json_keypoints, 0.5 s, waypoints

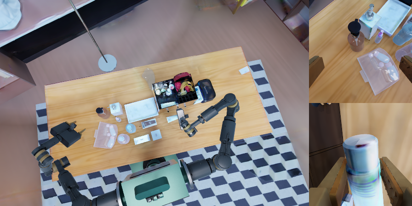R 352 -322 110, 28 -14 -95, -95 7 -29, 27. L 472 353 341, 36 -53 -77, -82 -57 0, 72. Camera 227 -75 1475, 21 -7 -98, -31 -95 0
{"right": {"points": [319.0, -305.5, 223.8, 374.7, -324.0, 116.6, 330.2, -320.7, 103.1]}, "left": {"points": [428.1, 416.7, 433.2, 433.9, 327.1, 341.2, 509.4, 379.7, 340.8]}}

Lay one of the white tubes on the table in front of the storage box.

{"right": {"points": [284.3, -294.7, 177.0, 335.2, -303.6, 67.2, 301.5, -297.7, 56.9]}, "left": {"points": [428.0, 419.1, 433.5, 434.6, 329.3, 341.8, 509.8, 382.3, 341.4]}}
